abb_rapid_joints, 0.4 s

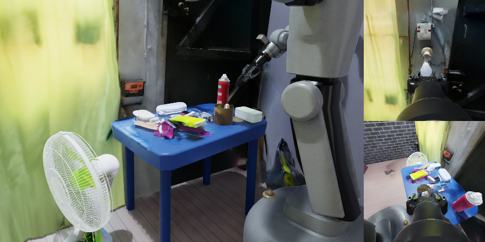R joints 16 28 -78 125 69 -23 6, 368 -18 186, 33 63 -71, 88 -47 0, 35. L joints -35 -29 25 -114 -113 35 -58, 617 240 738, 99 -6 -10, -6 -100 0, 49. Camera -444 1125 448, 69 -66 -31, -69 -73 1
T_ROB_R: MoveAbsJ [15.8,27.7,-78.2,125.1,68.7,-22.6,6.1], vmax, fine, tool0;
T_ROB_R: g_MoveTo 35.2;
T_ROB_L: MoveAbsJ [-34.6,-29.2,25.4,-113.8,-113.5,34.9,-58.4], vmax, fine, tool0;
T_ROB_L: g_MoveTo 49.3;

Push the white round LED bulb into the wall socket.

T_ROB_R: g_MoveTo 36.0;
T_ROB_L: MoveAbsJ [-38.1,-32.2,29.5,-106.6,-109.4,36.6,-51.0], vmax, fine, tool0;
T_ROB_L: g_MoveTo 7.9;
